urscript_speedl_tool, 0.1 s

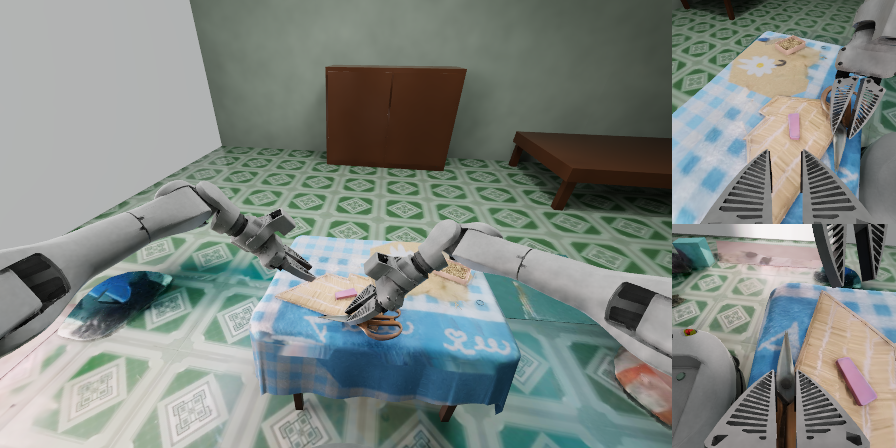R 43 609 487, -64 77 1, 1 -1 100, 25. L -75 533 576, 61 76 19, 31 0 -95, 39. Base. Camera 649, 0 54 84, 100 0 0

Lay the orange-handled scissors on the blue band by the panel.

speedl(in_tool([0.009, -0.003, 0.012, 0.00, 0.00, 0.00]), a=5) # right
rq_move(255) # right
speedl(in_tool([0.000, 0.000, 0.000, 0.00, 0.00, 0.00]), a=5) # left
rq_move(167) # left
set_base([0.000, 0.000, 0.00])
